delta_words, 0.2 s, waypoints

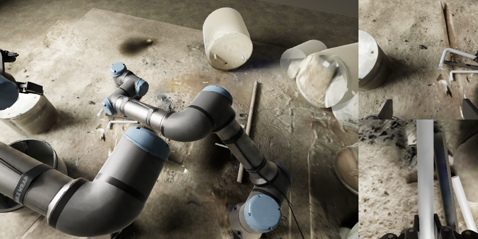R -269 951 711, 1 100 -1, -33 0 -94, 21. L -536 561 493, -2 88 48, 100 2 1, 88. Camera 996, 1 83 56, 100 -1 0

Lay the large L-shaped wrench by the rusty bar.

R left 1 up 3 away 1 tipaway 0 close 20
